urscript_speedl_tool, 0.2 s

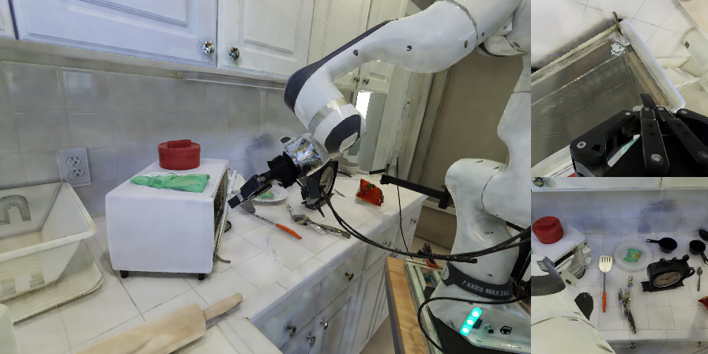R -56 245 554, -79 58 -18, -14 -46 -88, 0. Camera 424, 2 30 95, 100 -7 0

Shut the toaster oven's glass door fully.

speedl(in_tool([-0.013, 0.004, 0.017, -0.02, 0.00, 0.00]), a=5)
rq_move(255)
